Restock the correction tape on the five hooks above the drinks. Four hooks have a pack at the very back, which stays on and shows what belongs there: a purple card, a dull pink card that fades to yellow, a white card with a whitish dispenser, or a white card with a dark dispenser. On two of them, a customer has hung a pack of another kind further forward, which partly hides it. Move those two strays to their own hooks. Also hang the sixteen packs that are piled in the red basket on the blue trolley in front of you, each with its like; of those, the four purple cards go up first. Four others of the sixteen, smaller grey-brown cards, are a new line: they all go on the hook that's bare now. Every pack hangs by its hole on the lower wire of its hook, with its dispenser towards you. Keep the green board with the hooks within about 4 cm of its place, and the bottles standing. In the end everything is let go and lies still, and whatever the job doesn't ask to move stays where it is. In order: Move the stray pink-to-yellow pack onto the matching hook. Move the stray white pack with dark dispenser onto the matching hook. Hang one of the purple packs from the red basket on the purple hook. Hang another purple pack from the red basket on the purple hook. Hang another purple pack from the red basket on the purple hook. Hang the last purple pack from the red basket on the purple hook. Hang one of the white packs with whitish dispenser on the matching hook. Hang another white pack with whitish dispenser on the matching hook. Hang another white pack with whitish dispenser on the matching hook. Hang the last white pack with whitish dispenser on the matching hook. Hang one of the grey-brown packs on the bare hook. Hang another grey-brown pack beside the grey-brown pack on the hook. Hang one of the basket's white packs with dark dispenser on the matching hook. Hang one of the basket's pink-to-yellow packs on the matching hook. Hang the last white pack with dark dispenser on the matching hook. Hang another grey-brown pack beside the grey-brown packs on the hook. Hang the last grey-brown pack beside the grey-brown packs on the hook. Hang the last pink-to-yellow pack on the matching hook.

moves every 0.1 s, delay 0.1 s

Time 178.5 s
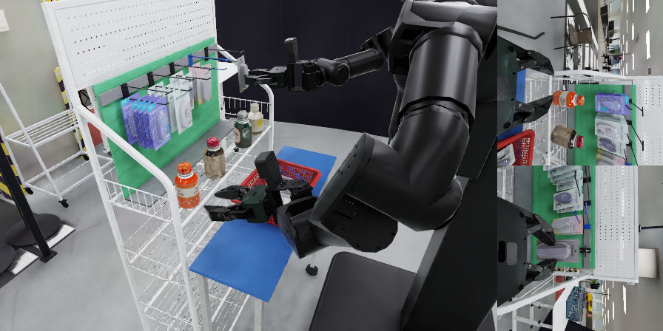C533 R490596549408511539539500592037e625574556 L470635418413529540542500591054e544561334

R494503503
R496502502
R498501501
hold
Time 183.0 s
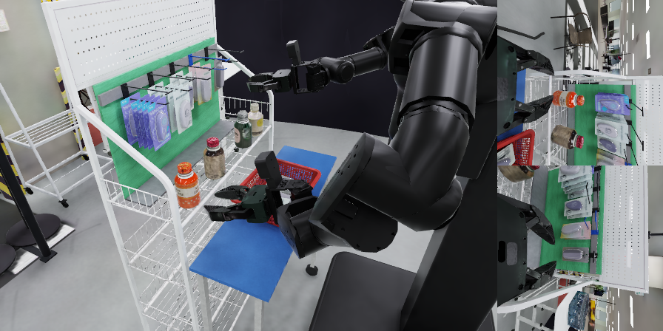C533 R493600545407518533533496594056e629573557 L470635418413529540542500591054e544561334

R522508478500493490500
R523510476500492489500
R521511474500491489500
R521517472499490486500
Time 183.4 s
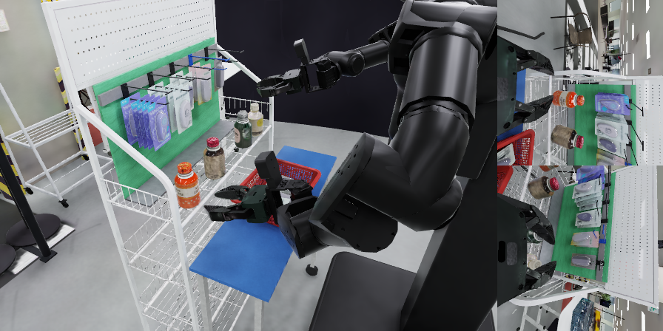C533 R503604537408531524523493597056e634567560 L470635418413529540542500591054e544561334

R514511481500493490500
R509511483500492490500
R511521478499490485500
R510523477500489484500
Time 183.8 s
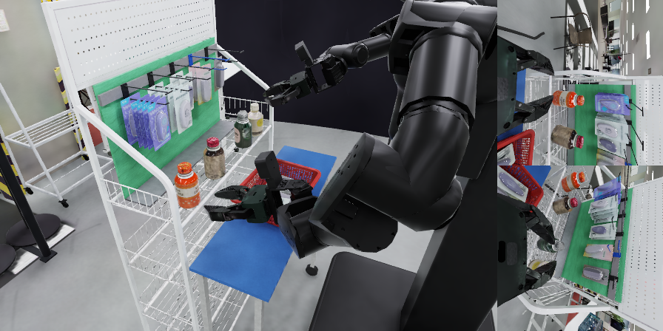C533 R508610529412545514511491599056e635563563 L470635418413529540542500591054e544561334

R508523477500489484500
R508524478499489484500
R507523479499489484500
R504514489518478491500e477503499
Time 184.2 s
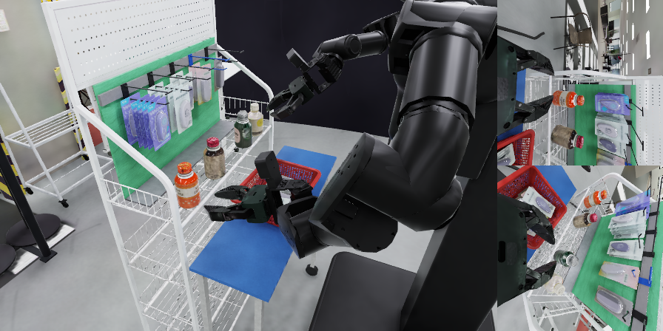C533 R512620519424565500493492599056e628564563 L470635418413529540542500591054e544561334

R500503498535466499500e479494503
R501498498539461501500
R501498496537462501500
R502499498523477501500
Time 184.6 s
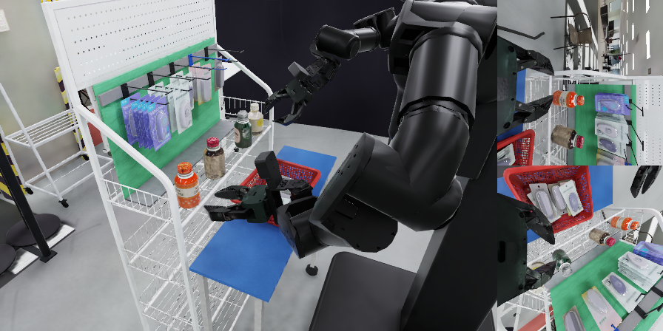C533 R513624517429571497448452571056e618561565 L470635418413529540542500591054e544561334

R503501498521478500500
R502501500518482500500
R503501499522478500500
R502500500518482501500
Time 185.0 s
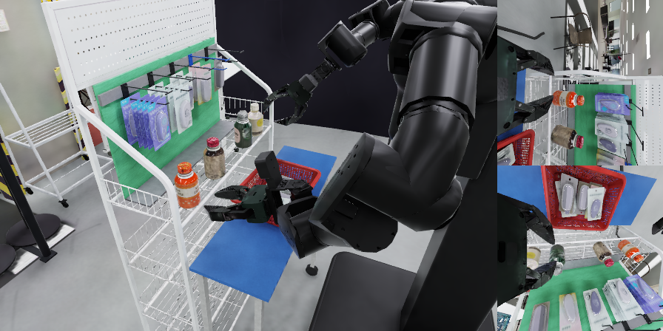C533 R513624516429571496432434533056e614552567 L470635418413529540542500591054e544561334

R503501500524476501500
R501501500534466501500
R503503502540461500500e486467504
R502502505541461501500e490470503
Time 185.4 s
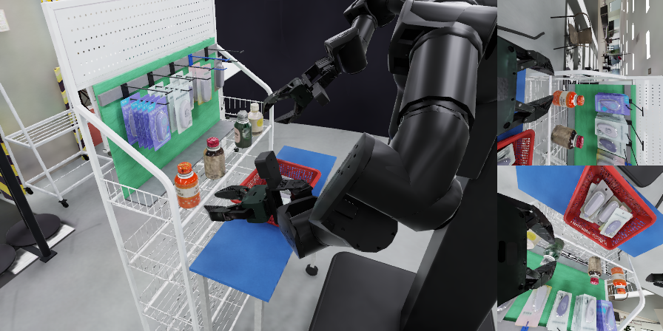C533 R513623515429570496433430475056e608542569 L470635418413529540542500591054e544561334

R507515495524473493500
R509525485507487486500
R507525479503492484500
R506524479504492484500
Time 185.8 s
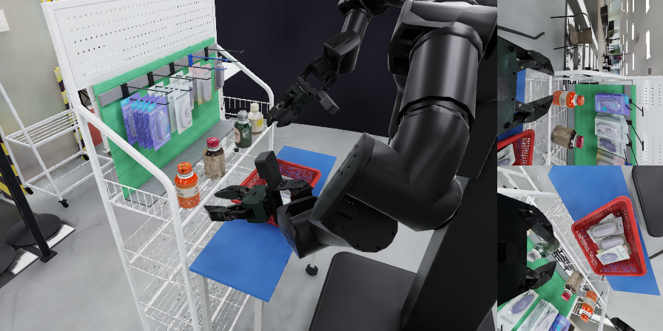C533 R516629512438578493442449437056e602535569 L470635418413529540542500591054e544561334

R502514486503495491500
R503515487504496491500
R507523482506495487500
R504516484504496491500
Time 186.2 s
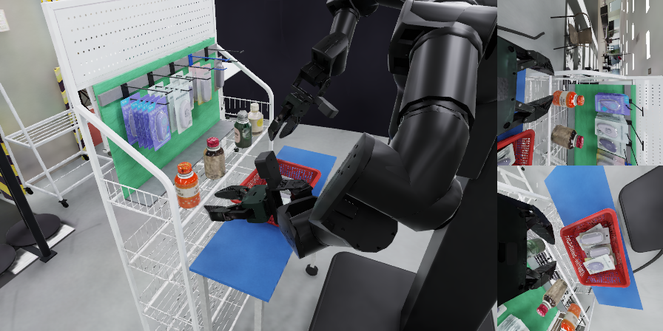C533 R519638505454589494440464429056e591534565 L470635418413529540542500591054e544561334

R504516487504497491500
R506519486505496489500
R504517483505496490500e478510483
R502510493503498495500e490508491
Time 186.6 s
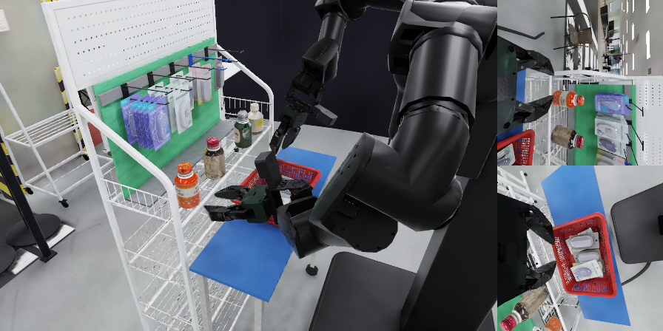C533 R522646497471596498440480422056e579536557 L470635418413529540542500591054e544561334

R502508493501498496500
R502509494502498495500
R503509492502499495500
R502507494502499496500
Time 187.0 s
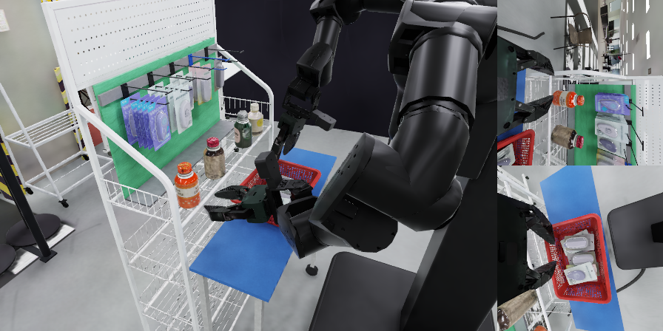C533 R523650494477597500442487420056e575539553 L470635418413529540542500591054e544561334

R502506495502499496500
R501505496501499497500
R501505496501499497500
R501505496501499497500
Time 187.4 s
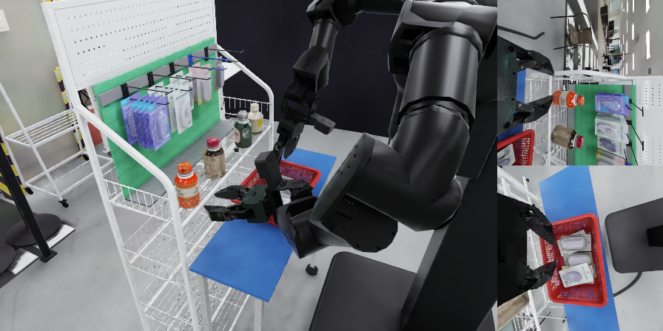C533 R524653492483599503442492419056e571540550 L470635418413529540542500591054e544561334

R501504496501499498500
R501502498
hold
hold
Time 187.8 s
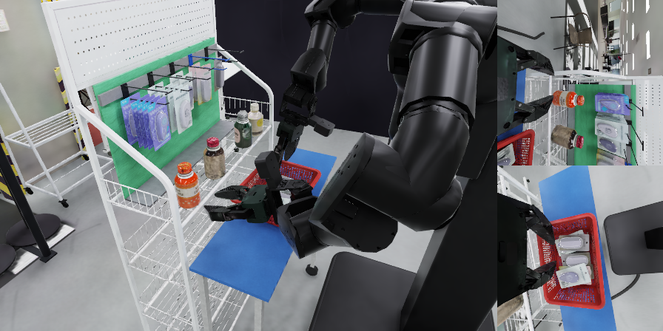C533 R524654490485599504443495418056e570541548 L470635418413529540542500591054e544561334

hold
R508513503498500495500
R516526506496500491500
R516528508496501491500
R512528507498501493500
